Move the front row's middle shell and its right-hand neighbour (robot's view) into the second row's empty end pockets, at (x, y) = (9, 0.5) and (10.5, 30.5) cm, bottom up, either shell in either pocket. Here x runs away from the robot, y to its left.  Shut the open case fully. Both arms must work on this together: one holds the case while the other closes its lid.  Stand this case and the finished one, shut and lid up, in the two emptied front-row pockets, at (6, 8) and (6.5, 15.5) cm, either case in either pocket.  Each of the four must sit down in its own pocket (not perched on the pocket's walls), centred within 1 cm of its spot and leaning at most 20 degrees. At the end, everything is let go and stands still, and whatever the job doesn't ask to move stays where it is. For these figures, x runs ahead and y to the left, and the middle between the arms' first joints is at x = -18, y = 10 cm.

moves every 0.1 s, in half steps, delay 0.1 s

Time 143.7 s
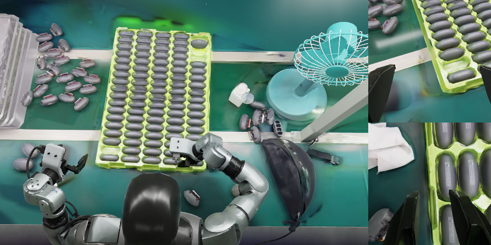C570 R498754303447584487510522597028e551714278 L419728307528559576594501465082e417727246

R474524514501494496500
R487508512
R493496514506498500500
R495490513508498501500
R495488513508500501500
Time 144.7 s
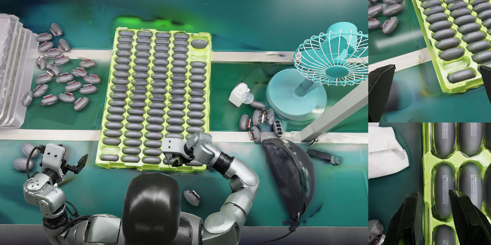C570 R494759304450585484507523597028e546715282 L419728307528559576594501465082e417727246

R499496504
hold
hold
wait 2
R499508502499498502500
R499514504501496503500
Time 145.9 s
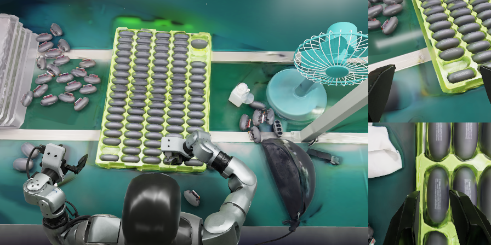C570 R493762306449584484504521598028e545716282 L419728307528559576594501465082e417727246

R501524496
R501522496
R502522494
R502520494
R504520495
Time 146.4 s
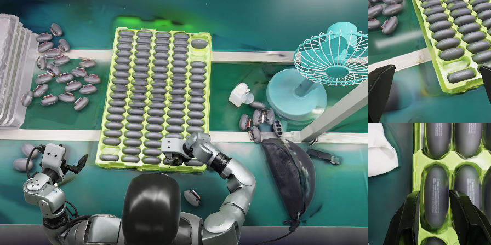C570 R492765306448584483503522598028e544717281 L419728307528559576594501465082e417727246

R504518495
R504516495
R506516496
R506516496
R504516495
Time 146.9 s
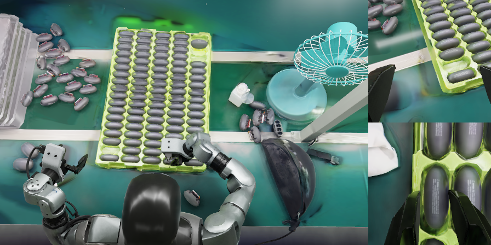C570 R492765306448584483502522598027e544718281 L419728307528559576594501465082e417727246

R504516495
R506516496
R506516496
R505516498499502497473 L500500500500500500460
R506516502499502497473 L500500500500500500460
R505514498499502497478 L500500500500500500460
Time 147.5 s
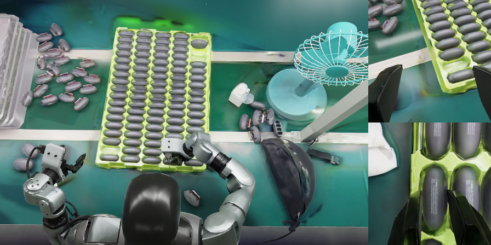C570 R492765306448584483502521598023e544718281 L419728307528559576594501465068e417727246

R505514498500502496478 L500500500500500500479
R503506499501502498478 L500500500500500500491
R500498500
R500496500 L513506500497508503500
R500494500 L523512500493516508500e489482489
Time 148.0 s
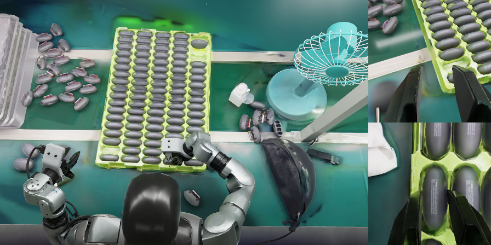C570 R492765306448584482503522598023e544717281 L419728307529559576593501464028e416726246

R500492500 L540520500487528512500e482474491
R500492500 L558524500484538513500
R500492500 L566528501482544515500
R500490500 L568532500479546518500
R500488500 L568532500478546519500
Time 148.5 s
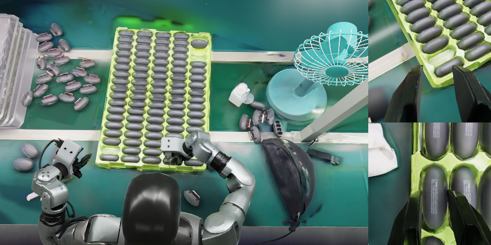C570 R492764307449584483503521598023e544717282 L428733307538570560582504444028e414722246

R500486500 L567536497478546519500
R500486500 L568538495479546518500
R500486500 L566538495477546517500
R500482500 L563538496476544519500e497460561
R501480498 L562540493473544520500
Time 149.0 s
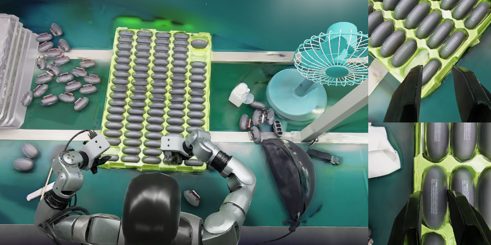C570 R492761307449584483503521598023e544716282 L443740307543584534556504418028e412715257

R501472498 L562544489472544517500
R500464496 L560548488471542519500
R520464503502500505490 L557548489471542521500
R541470509507500509490 L557546491473544522500
R562480517512500513490 L551546494475542523500
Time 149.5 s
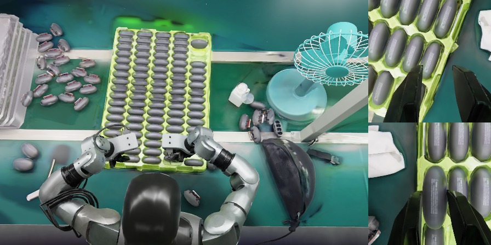C570 R495755308448584485504519598023e547713282 L458747307538593504524494403028e416709274

R570488519515500516490 L549544495476542523500
R567496521517500517490 L549544499480536520500
R560500522515500516490 L550546504484532520500
R535508515511498511490 L540540508491520512500
R518518509506500507490 L527530512499510508500e538498525
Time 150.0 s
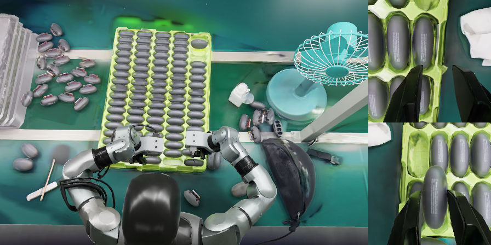C570 R510754312440580495504509600023e557712274 L471757305522595478497478403028e429709287

R507516503 L514512514e519492513
R504510500 L510500508
R503504499 L508494507
R503504499 L509490510
L509490510
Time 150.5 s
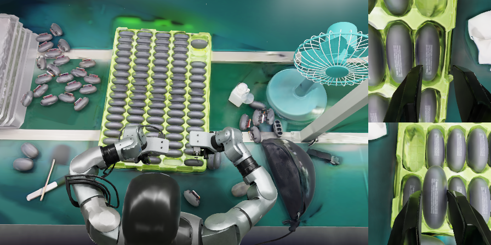C570 R511756313438579496503507600023e557713273 L473761306518595476495477403028e433710290

R503504499 L507490509
R501502498 L506492507
L504494506
L503496503
hold
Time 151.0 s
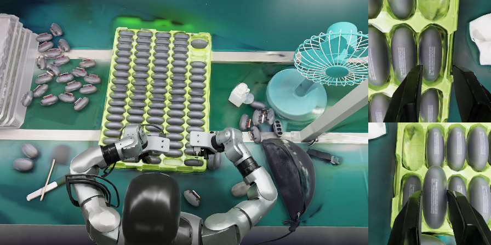C570 R511756313438579496503507600023e558713273 L473760307519596478495478403028e433709290

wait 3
R503502499
R503506499
R503508499
R503508499
R503508499
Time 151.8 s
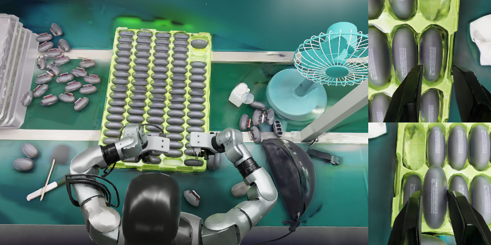C570 R511757313438578496504508600023e558713272 L474760307519596478495478402028e433709290

R503510499
R502510501
R501510498
R503510499
R503510497
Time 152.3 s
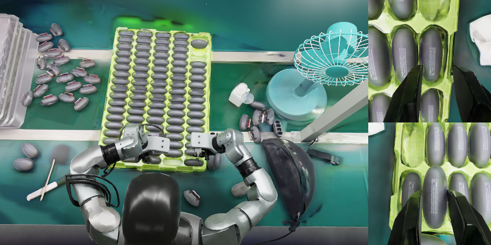C570 R512758313438578497504507600023e558714272 L474760307519596478495478402028e433709290

R505510498
R503508497
R503510497500500496490
R501512496500498494490
R500510496500498494490
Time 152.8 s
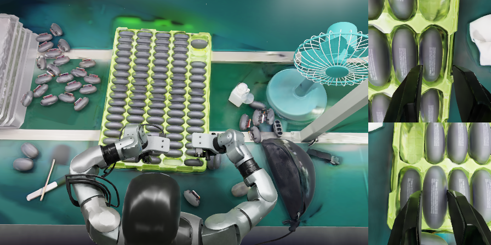C570 R513759313438579497504507600023e558714272 L474760307519596478495478402028e433709290

R499510497497500490490
R498510499497500486490
R498510499497500486490
R497510497499500487490
R496508499500500487490
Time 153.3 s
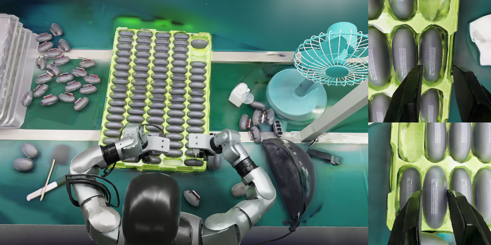C570 R512760313444583496504507600023e557714273 L474760307519596478495478402028e433709290

R496506499500500489490
hold
hold
hold
hold
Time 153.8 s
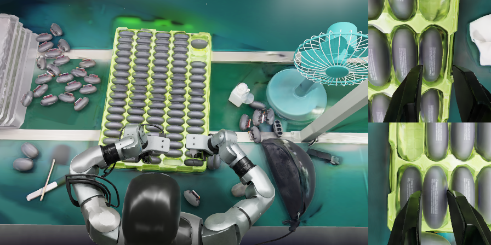C570 R512761312448585496505507600023e556714274 L474760307519596478495478402028e433709290

hold
hold
R499500497
R496500494
R495500496
hold
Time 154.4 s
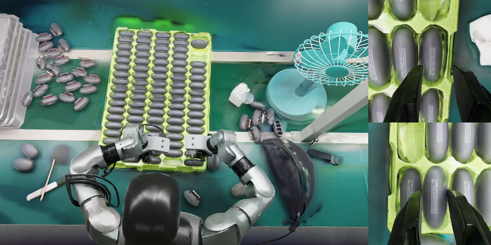C570 R511761312449586497505507600023e556714274 L474760307519596478495478402028e433709290

R501502496
R501504498
R501506498496500500490
R501510498
R501510498493500502490
R501510498494498500490
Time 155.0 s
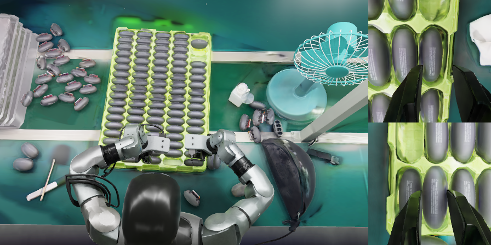C570 R511762313448586496505508600023e555714274 L474760307519596478495478402028e433709290

R501510498494498500490
R501510498494498500490
R501510498493500502490
R501508498494500500490
R500506500
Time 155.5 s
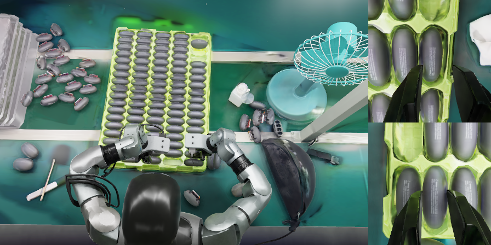C570 R511764313448585493505511599023e554715275 L474760307519596478495478402028e433709290

R500508500494498500490
R502508501494498500490
R502504501
R501504498
R501504498
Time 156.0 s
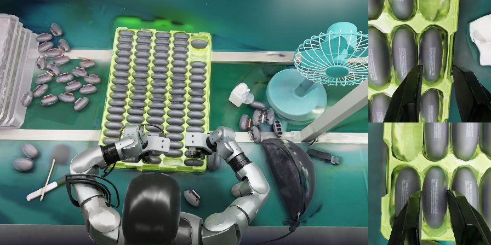C570 R511765313448585490504514599023e553715277 L474760307519596478495478402028e433709290

hold
R501504498
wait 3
R501504498500500500514 L503504499
R501504498500500500510 L503508497
R501502498500500500507 L503512497
R500502504 L503512497
R500502504 L503514499
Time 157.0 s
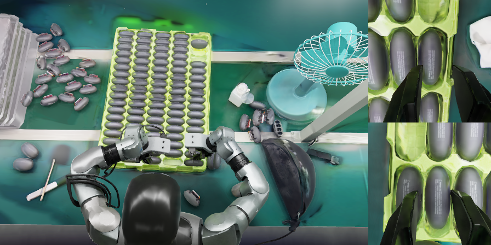C570 R511765312448585488503515599031e553715277 L474761306519596478494478403028e434710290

R500502504 L500516500
R500502504 L497518501
R500502504 L497518503
R503502503 L497518501
R500502504 L496520499
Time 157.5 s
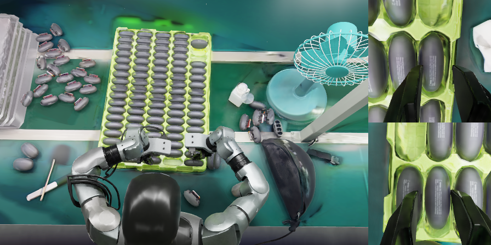C570 R511765312448585488503515599031e553715277 L475763306520596478494479402028e434712290

R500500504 L497522497
R503502503 L496520494
R500502504 L496514494
R500502504e503490503 L496512492
R503502503e504490501 L496512492
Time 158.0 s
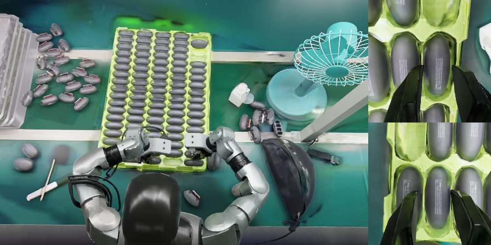C570 R511765312448585488503515599031e553715277 L475765307520596479494479402027e434713289

R501502503 L496512492
R500502504 L496512492
R502502505 L496512492
R502502505 L496512492
R502502505 L496512492
R502496505 L496512499497498503473
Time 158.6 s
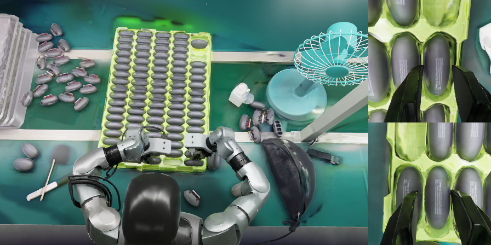C570 R511765312448585488502515599031e553714277 L475765307520596479494479402027e434713289

R502492505 L497512503497498503473
R501486503 L496512500497500503477
R502478505 L496510499499500502477
R503464503502504501500 L498504499502502501477
R500452504501506503500 L500498500
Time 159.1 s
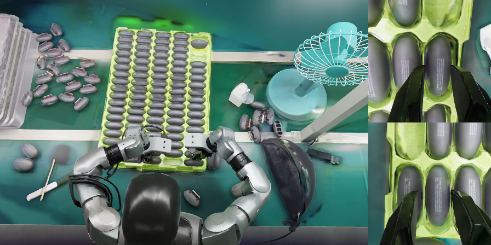C570 R512764312449586489504515599031e554713277 L475765307520595477495478403024e435713290

R506454502504520501500 L500498500
R510462502506532502500 L498494499
R513472499510544502500 L497492501
R516480497510548502500 L499490502
R518484498511550500500 L497490501
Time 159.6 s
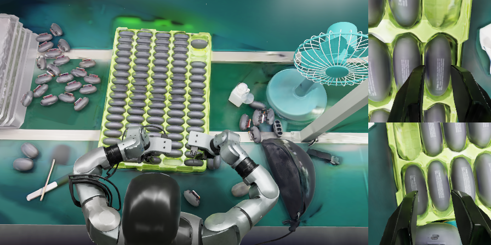C570 R514758312449586499521513597032e558711274 L475765307520596478495479402024e435712290

R521484501511550500500 L497490501
R523484500511550500500 L497488501
R523486500511550498500 L500488500
R523486500511550498500 L500486500
R526486499510552497500 L500484500
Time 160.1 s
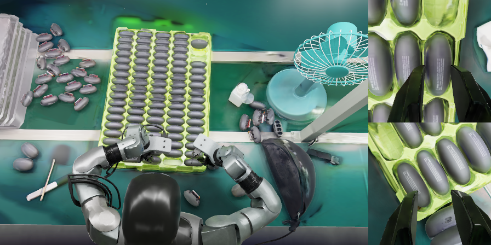C570 R518758310456586525558506581032e560716265 L475763307519596479495479402024e435711290

R530488499510552497500 L499482502
R533490497510552495500 L499480502
R533492493508550496500 L497466501
R522494487506546500500 L496456500501500498490
R520494486506548502500 L465462508504500495490
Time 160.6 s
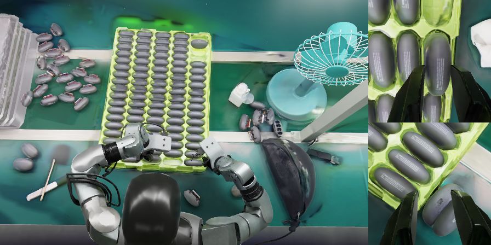C570 R524757310472585545583498555032e557724260 L475759308519596479495479402024e434709291

R522494487506548500500 L435476514507500492490e439466469
R521492489508548501500e517496466 L411488520510502491490e426468453
R523494489508548501500e521490465 L408496519509506488490
R517496489508548501500 L404500522509506486490
R513496488507548503500 L400498527511504487490
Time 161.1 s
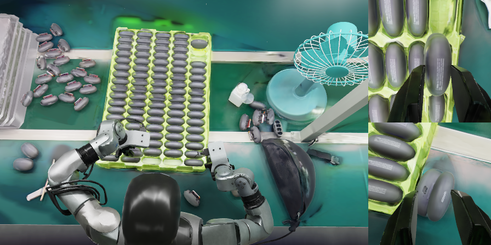C570 R530756307495582558598494516032e557726253 L457754311524596485494486401024e422702283

R515500488506544502500 L409496528513504488490
R517502489504538500500 L414496525512504490490
R514508492504528500500e496506483 L442508519507502492490
R511514493503520497500e500502483 L465520513505500493490
R507512494503510499500 L485518505
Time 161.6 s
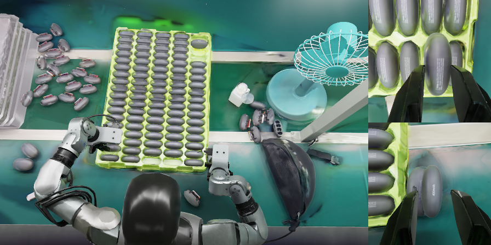C570 R534757306513579560599494487032e555730249 L439755316530595490492493401024e415701275

R500506496 L490508503
R497502497 L495500502
R497500497 L496500500
R497500497 L496500500
R497500497
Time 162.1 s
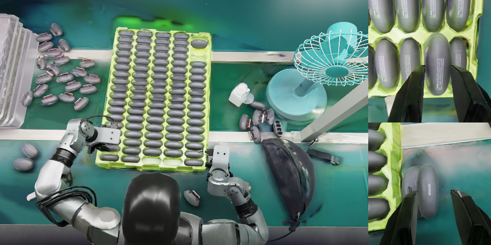C570 R534758306515579560598494483032e555730247 L438757316531595491491494401024e415702275

R497500497
R499502497
hold
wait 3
L498504499501498498490
L497510501501496496490
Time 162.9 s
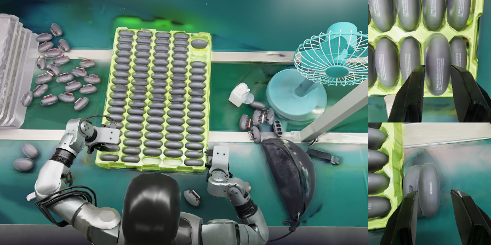C570 R534758306515579560598494484032e555730247 L438757316532594491492494401024e415702275

L499508502
L499506504
L501508503
L497510501
L496512500
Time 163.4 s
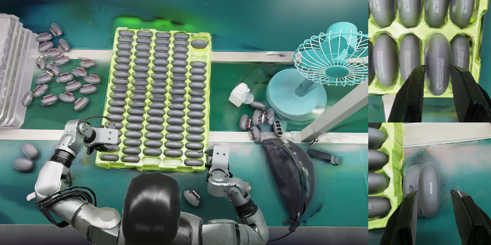C570 R534758306515579560598494484032e555730247 L437758317533594493494494400024e415702275

L496508500
L498508499500500504490
L500510500502500507490
L501512498501500513490
L503512497499502519490
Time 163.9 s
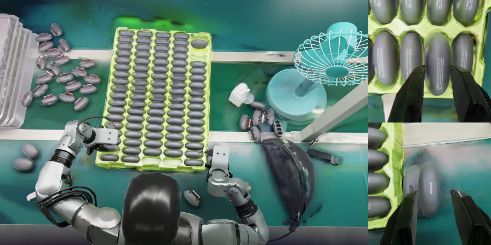C570 R534758306515579560598494484032e555730247 L437760317533594494495495400024e415703275

L503512497499502519490
L503510499500502517490
L503506499500502511490
L503504499500502506490
hold
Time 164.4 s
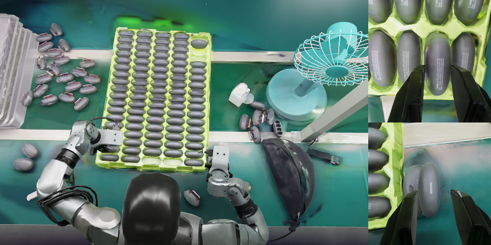C570 R534758306515579560598494484032e555730247 L437761317523597493496494400024e416703276

hold
hold
L503500497
L504500495
L504500495
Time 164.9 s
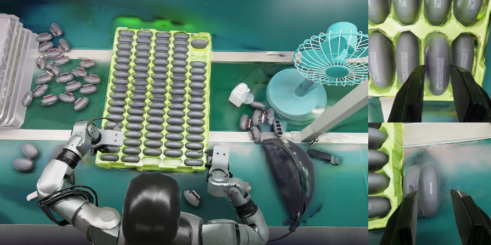C570 R534758306515579560598494484032e555730247 L438762316522597493495494400024e416703276

hold
L499504497
L499506497
L499510497495500502490
L500512500493500502490
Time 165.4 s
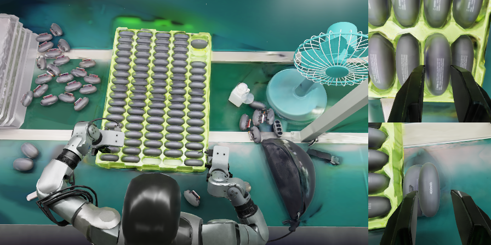C570 R534758306515579560598494484032e555730247 L438762316522597494495495400024e416703276

L500514500489500500490
L500514500489502500490
L501512498494502500490
L500510500496502500490
L500510500494500500490
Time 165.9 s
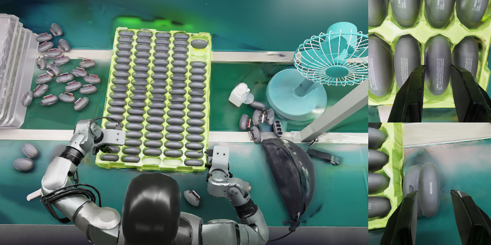C570 R534758306515579560598494484032e555730247 L438764317522597489495490401024e418705278

L500508500
hold
hold
hold
hold
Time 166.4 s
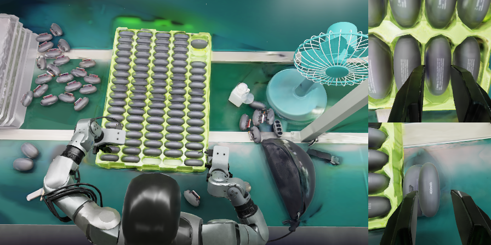C570 R534758306515579560598494484032e555730247 L438765317522597487495488401024e419706279

R497504503500498500510 L501502498499502502514
R495510507500496500510 L501502498499502502510
R495516509500494500505 L501498498500502500507
R492520510500494500500 L499494502
R493520508 L499486504
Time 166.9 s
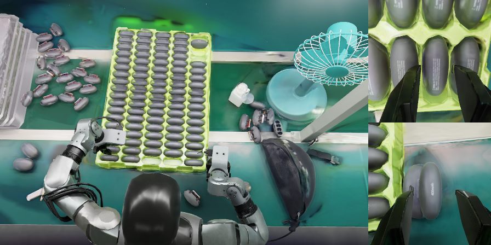C570 R534760306514579560599494486041e555730247 L438765316521597485494486401032e419705279

R496520505 L499478504
R497516503 L499472502
R497514501 L499468502
R497508503 L501468503
R497504501 L502468501
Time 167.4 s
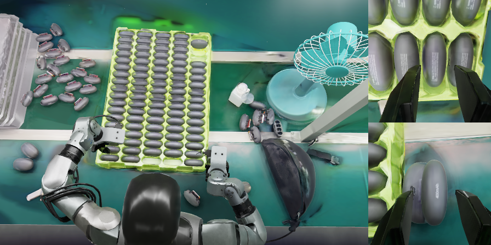C570 R533764307513579560599493487041e554731247 L438762317520597486494487401032e418704279

L502474501
R496500500 L502476501e497478501
R496498500 L504484501e499480502
R496500500 L501494496
L502502494
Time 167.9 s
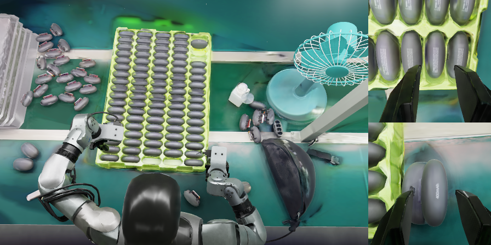C570 R533764307513579560599493487041e553731246 L438756317520597487494488401032e418700279

hold
hold
hold
hold
hold
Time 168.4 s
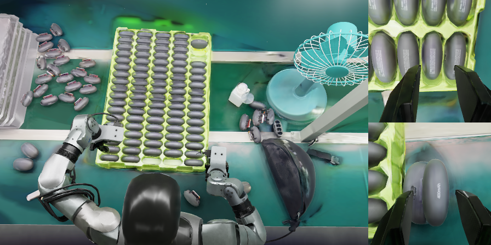C570 R533764307513579560599494487041e553731246 L438757317521597486495487401032e418700279

hold
hold
R500498500500498500460 L506494500501498498540
R500498500500498500460 L511490500504496495540
R500500500500498500475 L518484498505494491536
R502500501500500500475 L524480498506494489517
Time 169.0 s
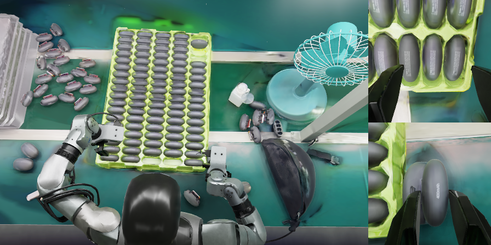C570 R533764307512579560599494487026e553731246 L439755317523597488496489401070e417699278

R502496501500500500475 L534476495507494488506
R502494501 L536472494510494485500
R502488501 L543466495511492481500
R501482503 L549464495512490479500
R504474501502496507490 L551464494513490477500
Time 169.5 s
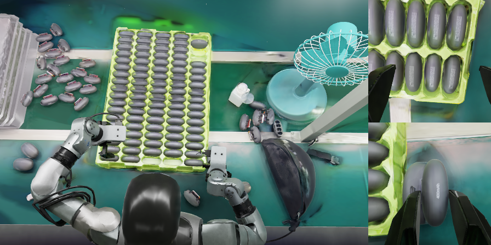C570 R533764307512579560599494488026e554731247 L445750317532595496500496400081e415697275

R504466501503492514490 L550464491513488477500
R494456504505486526490 L550464491513488477500
R481452506504482536490 L550466491513490477500
R460450509505478543490 L548468490513490477500
R445450511506474547490 L547468490514490475500
